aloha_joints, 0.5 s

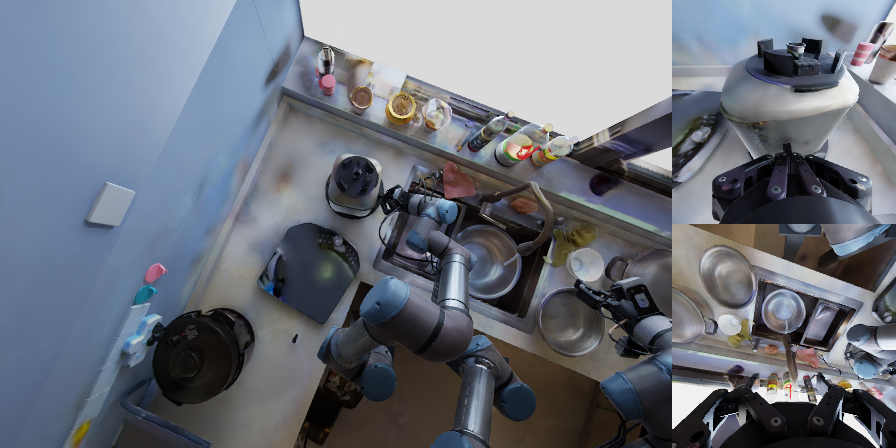R joints 44 -126 112 -96 -69 -41, 381 -278 514, 48 2 -88, 0 100 2, 87. L joints 64 -58 111 -135 -46 80, 620 257 119, 22 65 -73, 95 -32 0, 0. Camera 349 385 1358, 12 2 -99, 13 -99 -1
[1.112, -1.020, 1.934, -2.355, -0.811, 1.396, 0.00, 0.776, -2.195, 1.946, -1.667, -1.209, -0.716, 1.00]

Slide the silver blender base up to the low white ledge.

[1.127, -1.082, 1.967, -2.350, -0.798, 1.436, 0.00, 0.776, -2.195, 1.946, -1.667, -1.209, -0.716, 1.00]
